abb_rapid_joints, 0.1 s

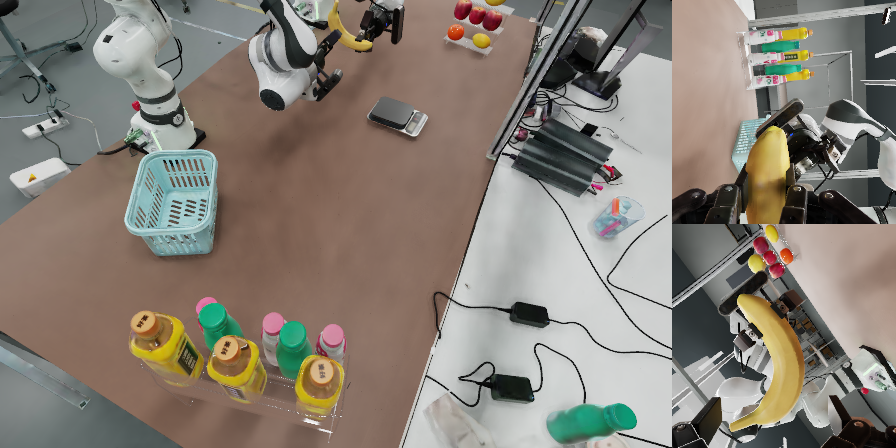R joints 16 4 1 -147 103 98 -27, 380 -142 297, -3 100 -2, -56 -3 -83, 88. L joints -18 25 -24 -120 -118 123 68, 440 -51 268, 3 -100 -6, -8 -6 99, 30. Camera 855 -1140 881, -21 54 -81, 89 45 7
T_ROB_R: MoveAbsJ [15.5,3.6,0.8,-147.1,103.0,98.4,-27.1], vmax, fine, tool0;
T_ROB_R: g_MoveTo 87.6;
T_ROB_L: MoveAbsJ [-18.3,24.5,-23.5,-120.0,-118.1,122.6,68.3], vmax, fine, tool0;
T_ROB_L: g_MoveTo 30.3;

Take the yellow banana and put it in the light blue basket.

T_ROB_R: MoveAbsJ [16.0,4.2,1.4,-147.1,104.4,98.7,-27.8], vmax, fine, tool0;
T_ROB_L: MoveAbsJ [-18.4,25.7,-23.8,-119.0,-119.0,121.5,69.4], vmax, fine, tool0;
T_ROB_L: g_MoveTo 0.2;
